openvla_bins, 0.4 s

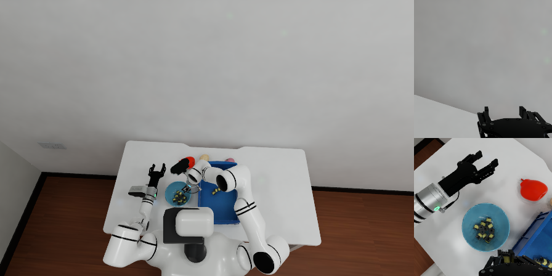R -98 263 1277, -19 40 90, 74 -55 40, 15. L -275 160 1391, 15 -80 58, 93 -9 -36, 62. Camera 1417, 1 -54 -84

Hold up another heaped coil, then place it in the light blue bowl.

101 155 153 137 110 111 0 128 128 128 128 128 128 255
